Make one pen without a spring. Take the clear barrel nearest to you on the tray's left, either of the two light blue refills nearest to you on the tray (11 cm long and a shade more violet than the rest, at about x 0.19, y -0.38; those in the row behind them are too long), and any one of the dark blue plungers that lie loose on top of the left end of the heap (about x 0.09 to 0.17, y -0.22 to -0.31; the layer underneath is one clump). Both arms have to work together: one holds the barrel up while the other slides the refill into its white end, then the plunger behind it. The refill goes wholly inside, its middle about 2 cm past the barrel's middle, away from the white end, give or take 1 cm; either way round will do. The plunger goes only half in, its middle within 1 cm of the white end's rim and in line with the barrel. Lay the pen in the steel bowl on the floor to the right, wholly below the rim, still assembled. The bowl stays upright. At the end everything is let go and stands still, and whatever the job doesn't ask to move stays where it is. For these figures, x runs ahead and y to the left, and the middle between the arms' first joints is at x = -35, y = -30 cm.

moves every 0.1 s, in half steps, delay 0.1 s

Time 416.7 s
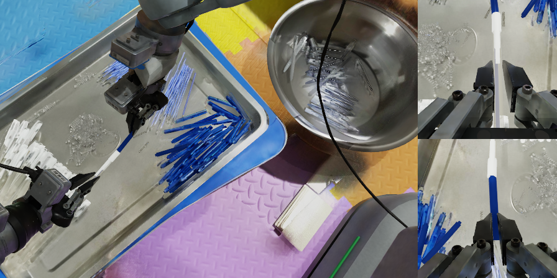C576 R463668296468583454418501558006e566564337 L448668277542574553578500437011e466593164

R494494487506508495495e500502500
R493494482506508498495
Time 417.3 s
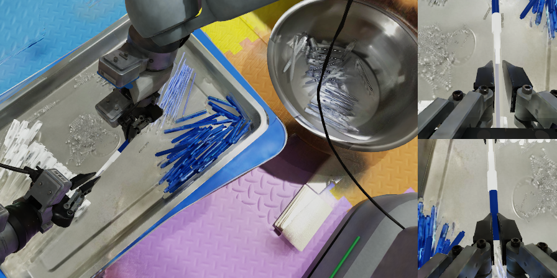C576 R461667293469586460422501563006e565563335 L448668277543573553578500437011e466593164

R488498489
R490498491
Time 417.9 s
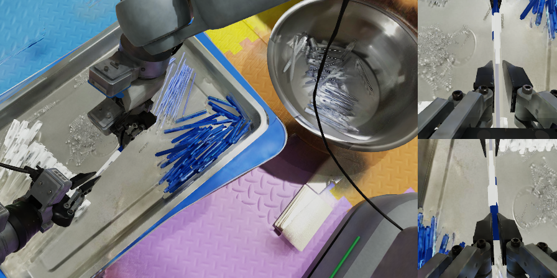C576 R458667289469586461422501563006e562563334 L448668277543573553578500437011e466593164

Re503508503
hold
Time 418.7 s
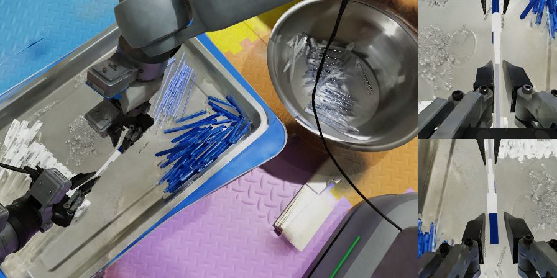C576 R457667288466584458422500563021e563566334 L448668277543573553578500437011e466593164

R489510483485502510500
R494504487491500505478
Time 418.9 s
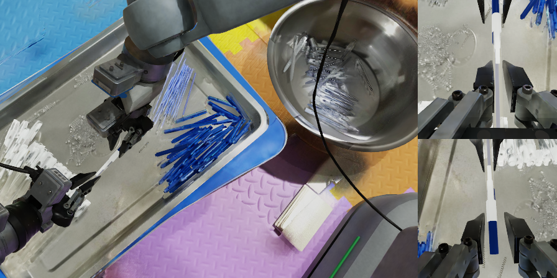C576 R455668286462580454423500564022e564569336 L448668277543573553578500437011e466593164

R499504496498500501478e504518505
R498498501500500500487e504510505
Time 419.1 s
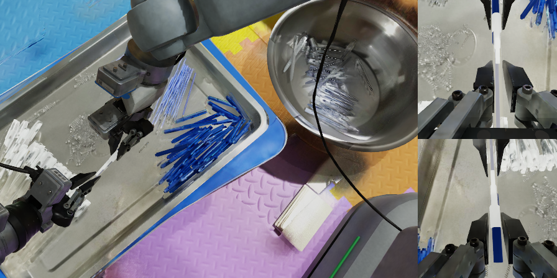C576 R455669285461579452423500563010e564571336 L448668277543573553578500437011e466593164

R499498498500500500491
R498498501500500500491
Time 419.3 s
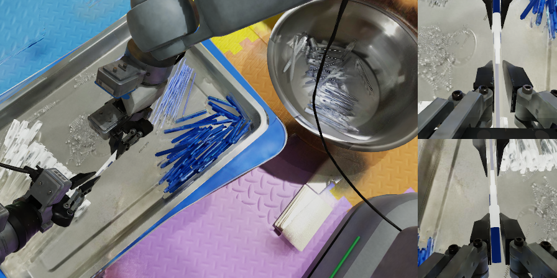C576 R455669285461579452423500563011e565572337 L448668277543573553578500437011e466593164

R498498501500500500491
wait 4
L499500498498500501522
L499500498498500501522
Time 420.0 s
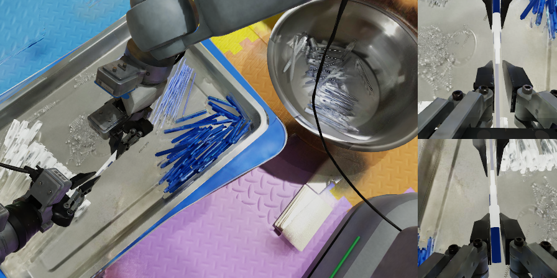C576 R455668285461579452423501563011e565571337 L448668277543574553578500437013e466593164

R510496512500502500491 L495484494499500498527
R523496525 L491468489500500500514
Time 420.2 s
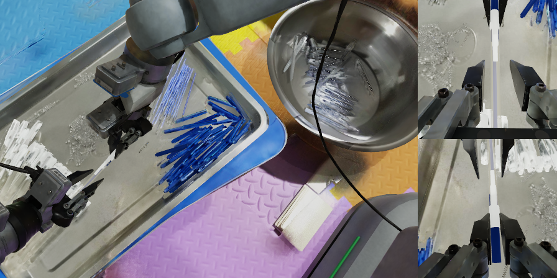C576 R455668286461579452423500564011e565571337 L448668276543574552577500437029e466593164

R552490553500506500491 L476444481501498502507
R574484574500506500491e589498551 L473424473
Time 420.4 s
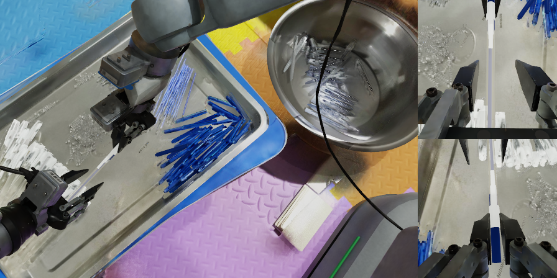C576 R459666291460579453424500565011e571570341 L447663274543574552577499437039e466591162

R597486583499510498491e617500556 L474422478
R607484572497512500491 L478430479
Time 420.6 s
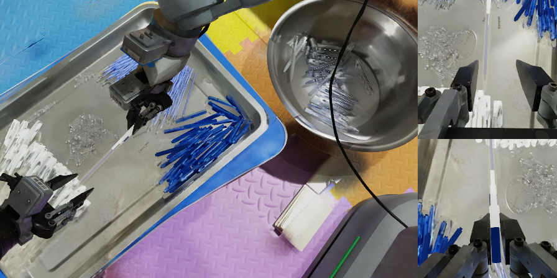C576 R465665299458579455426500568011e579569344 L445657272543574552578499437039e466589161

R619488562499512498491 L486452486
R625492557499514498491 L487464490
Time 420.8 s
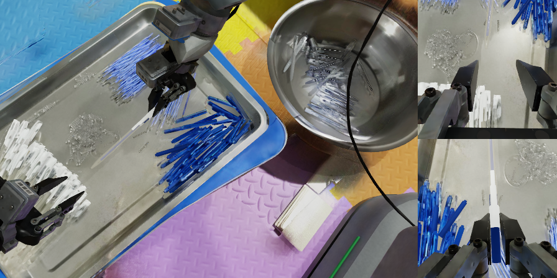C576 R476663307456579457430500571011e591569349 L443652270543574552577500437039e466587160

R631500547500516500491e653512521 L493482495e497476500
R635504541500518500491e661520509 L494490499e497476500
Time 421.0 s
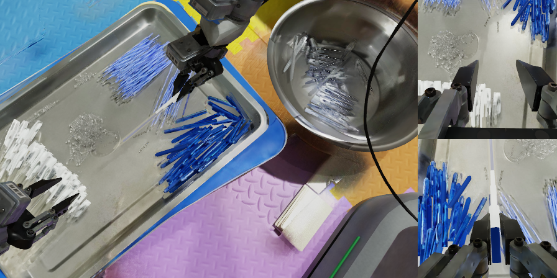C576 R488662315453579460435500576011e606568352 L442649269543574552577500437039e466586159

R635500531497518500491 L496500498
R633500532497516500491
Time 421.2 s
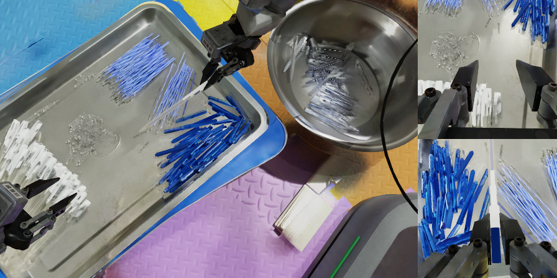C576 R501662320450579463440500580011e622570352 L442648269543574552578500437039e466584159

R633502535499518498491
R634502536499518498491
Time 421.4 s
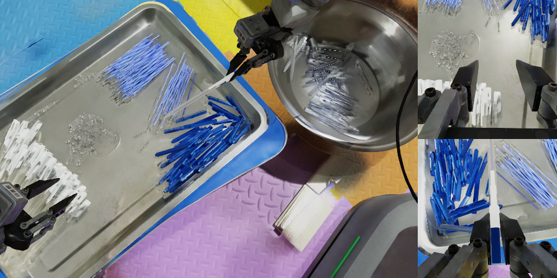C576 R514662325448579467446500584011e638571350 L442648269543574552578500437039e466583159

R632500533497518500491
R630500538498518501491 Le498482501
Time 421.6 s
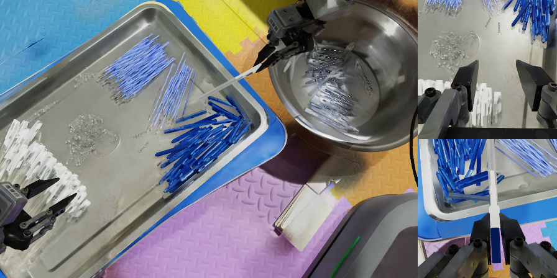C576 R528662330446579470452500588011e653572344 L442648269543574552578500437039e466583159

R629502539498518501491 Le497478503
R629502539498520501491 L497502497
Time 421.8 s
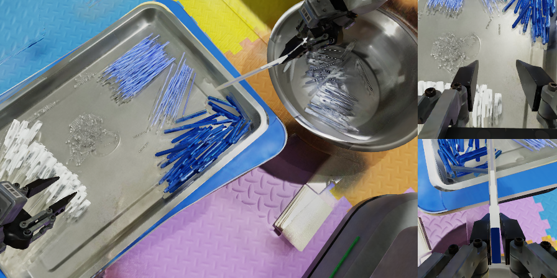C576 R544662336443579475459500591011e670576333 L442648269542574553578500437039e466582159

R627506540498520501491
R625508541498520501491e584494401
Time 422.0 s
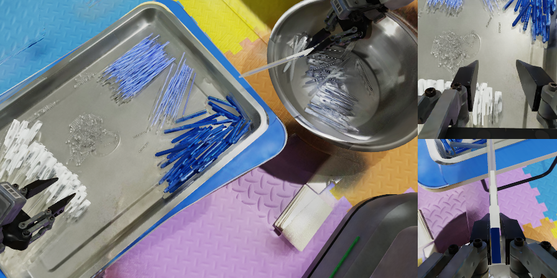C576 R555663340442578478464500593011e679579326 L442648269542574553578500437039e466581159

R626520539500522500491e567474408
R633534541500524497491
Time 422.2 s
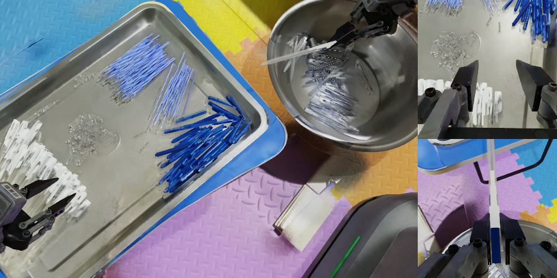C576 R566663344440578482471500596011e687579315 L442648269542574552578500437039e466581159

R629550536499524498491 Le500482503
R625562534499522498491 Le498480504
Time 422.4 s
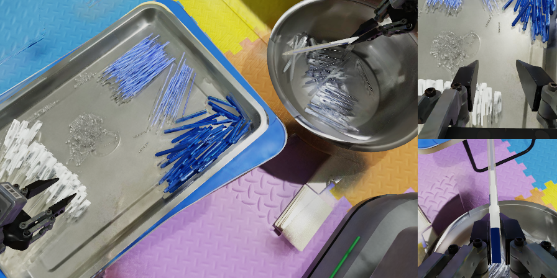C576 R579667348438578487479499598011e693577307 L442648269543574553578500437039e466580159

R617584522497522497491
R607598515499524498491e507472481
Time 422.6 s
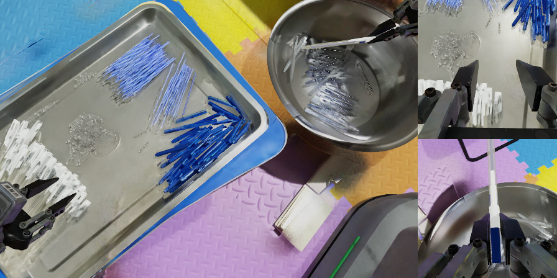C576 R593675352437578493489499599011e696575300 L442648269542574552578500437039e465579160

R588618500499522498491e495474512
R576632489496518495491
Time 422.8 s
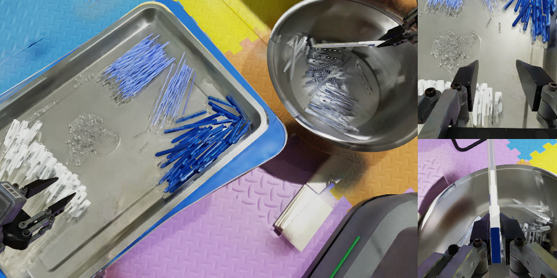C576 R600683354437577498495498600011e696574299 L442648269542574553578500437039e465579160

R553638476495514497491
R542640475496514498491
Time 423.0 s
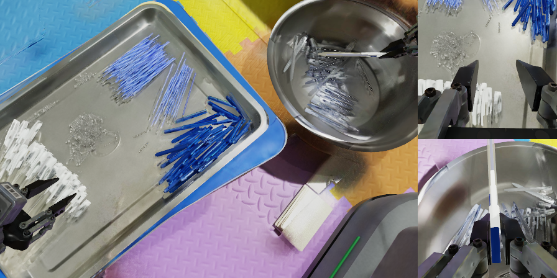C576 R607699353437578502502499600011e693574305 L442648269542574552578500437039e465579160

R537642472499514498491e428514614 Le498482504
R538644471497512497491e362512672 Le498480504
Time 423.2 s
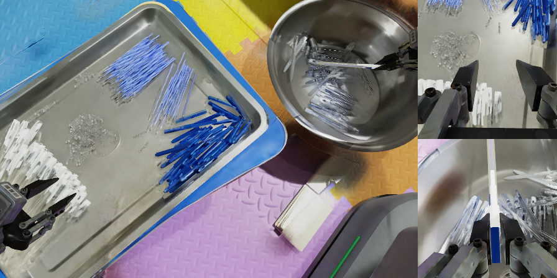C576 R608709352436577505507499600011e689575312 L442648269543574553578500437039e465578160

R542644465496508495491
R549648475499508493491e265598664
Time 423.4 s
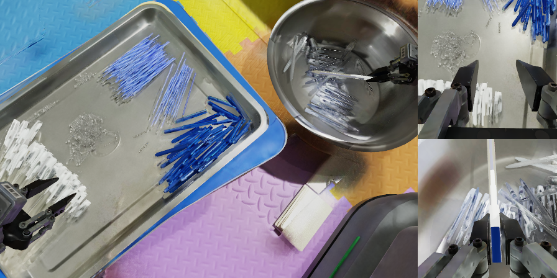C576 R609721350435576508512500599011e675577329 L442648269542574553578500437039e465576160

R545650463497504490491e359632571
R538640461495504494491e451634504
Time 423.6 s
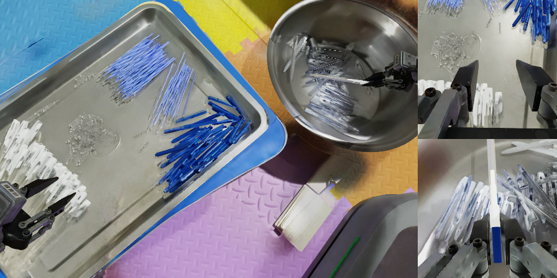C576 R612732350437577510514499599011e656584343 L442648269542574553578500437039e465576160

R519596479e490596485
R515556496
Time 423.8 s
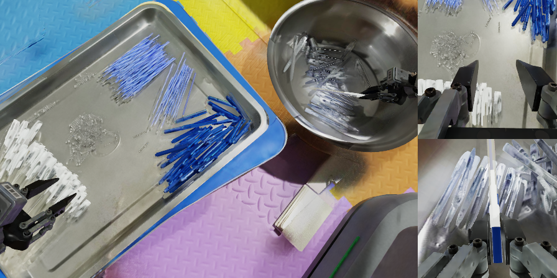C576 R614745346438578509515501599011e651596343 L442648269542574552578500437039e465576160

R508524504 Le500486503
R503510497 Le500486503
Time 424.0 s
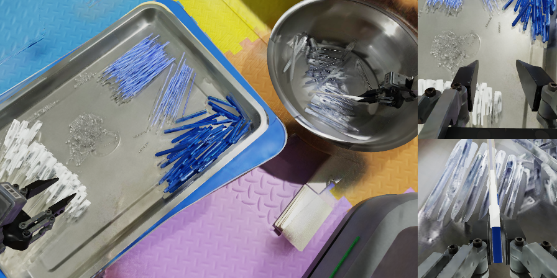C576 R615749346438578509515500599011e651600342 L442648269543574553578500437039e465576160

R505500496
R503500495
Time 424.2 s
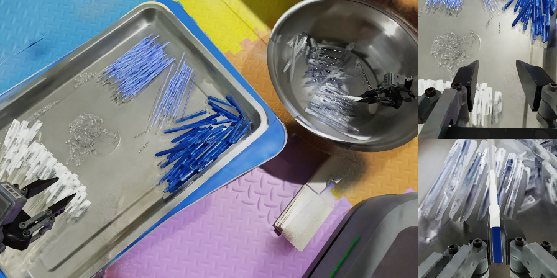C576 R615750347438578509515500599011e650601342 L442648269542574553578500437039e465575160

R502500496
R502500496
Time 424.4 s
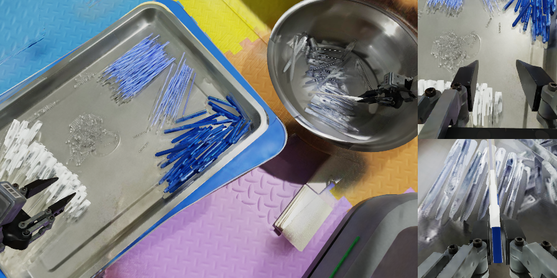C576 R615750346438578509515500599011e650601342 L442648269542574553578500437039e465575160

hold
hold
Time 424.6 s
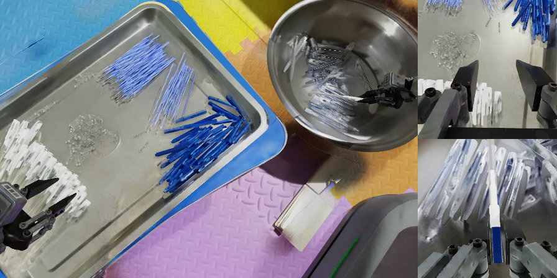C576 R615750346438578509515500599011e650601342 L442648269542574552578500437039e465574160

hold
hold
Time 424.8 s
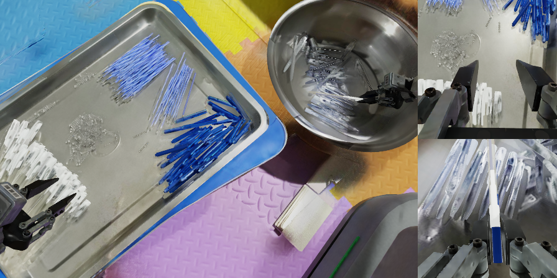C576 R616750346438578509515500599011e650601342 L442648269542574553578500437039e465574160

hold
R499506498
R499512498
R500514500
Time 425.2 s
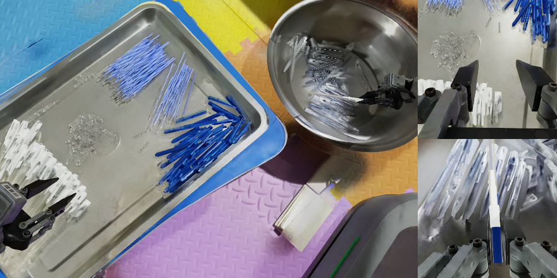C576 R615750345438578509515501599011e650602342 L442648269542574553578500437039e465574160

R501514504e518512487
R502516506e520514486
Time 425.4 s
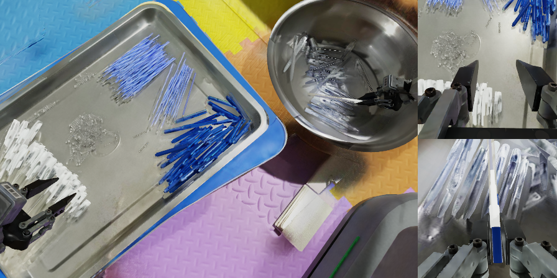C576 R615752345438578509515501599011e651603341 L442648269542574553578500437039e465574160

R502514509
R504514507
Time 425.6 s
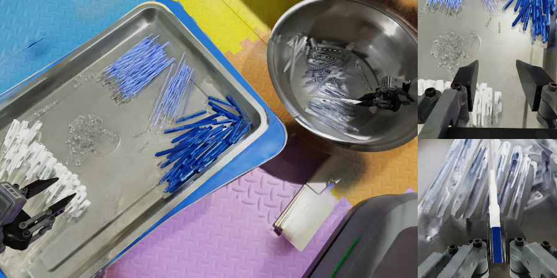C576 R615753345438578509515501599011e652604340 L442648269542574553578500437039e465574160

R500514503
R501512504e515510487
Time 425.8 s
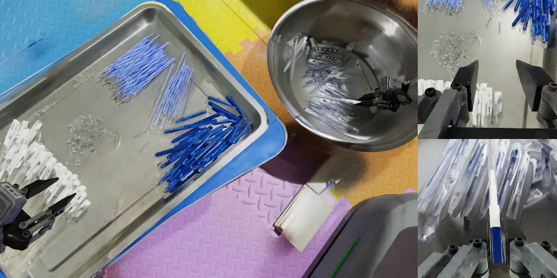C576 R616755345438578509515501599011e653606339 L442648269542574553578500437039e465574160

R501512504e520510486
R504512507
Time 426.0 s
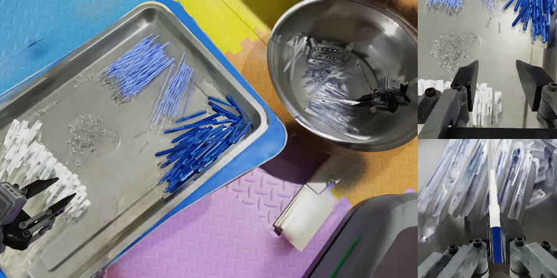C576 R615755345438578509515501599011e654607339 L442648269542574553578500437039e465574160

R500500500500500500491
R500500500
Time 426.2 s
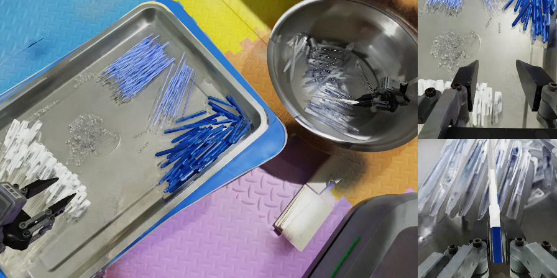C576 R615756346438578509515501599011e655607338 L442648269542574553578500437039e465574160

hold
hold
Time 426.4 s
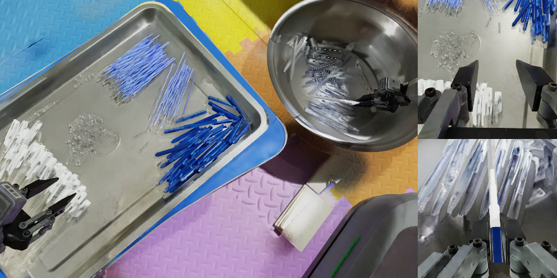C576 R615755345438578509515501599011e655607338 L442648269542574553578500437039e465574160

R500502503500500500516
R500500503500500500516
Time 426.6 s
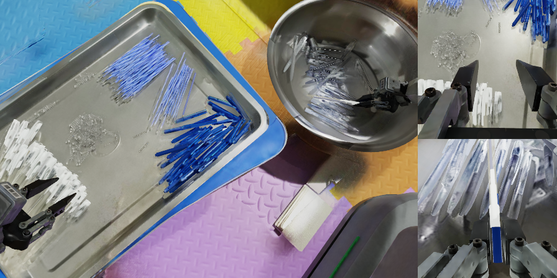C576 R615755345438578509515501599011e655607338 L442648269542574553578500437039e465574160

R504480502500500500516
R508458501500500500507
